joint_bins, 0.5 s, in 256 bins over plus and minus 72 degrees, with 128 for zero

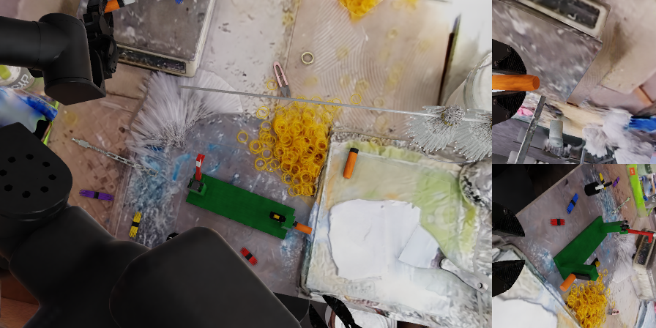R joints 29 -58 27 -91 -9 -27 31, 152 -195 110, 17 80 -58, 98 -21 0, 28. L joints -57 91 -102 -118 -118 -41 -53, 310 586 223, 53 59 -61, 31 54 78, 20. Camera 144 18 1229, 12 11 -99, 67 -74 0

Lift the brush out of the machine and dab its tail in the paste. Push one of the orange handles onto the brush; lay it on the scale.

128 128 128 128 128 128 128 72 141 110 117 166 130 167 116 0
